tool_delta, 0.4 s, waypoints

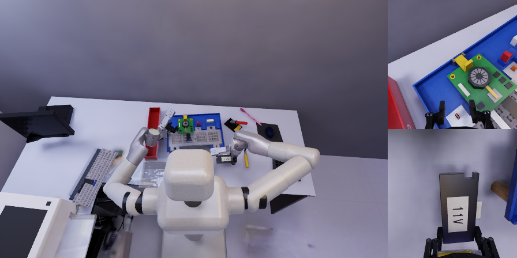R 237 1231 519, -1 100 8, -6 -8 99, 52. L -135 1162 714, 36 63 69, 85 8 -52, 41. Camera 1288, 0 86 51, 100 0 0

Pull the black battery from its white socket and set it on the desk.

R498492535500499500459 L527517511468490534522
